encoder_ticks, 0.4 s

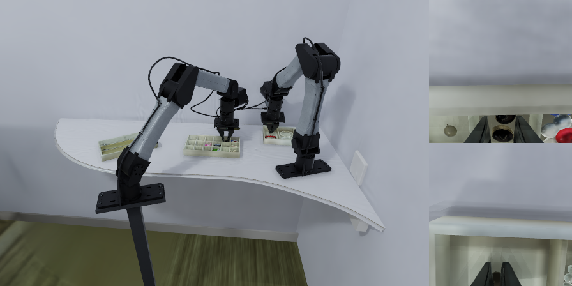R joints 3 90 46 -31 7 19, 298 -314 19, 25 -10 -96, -30 -95 2, 8. L joints -58 136 114 -66 -3 -39, 258 -82 24, 7 -1 -100, -32 -95 -1, 18. Camera -669 202 561, 84 -21 -50, -24 -97 0
2079,3068,2566,1693,2124,2268,8,1390,3590,3340,1301,2016,1608,18

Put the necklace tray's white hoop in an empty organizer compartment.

2085,2994,2641,1561,2119,2276,3,1392,3581,3447,1192,2016,1610,18
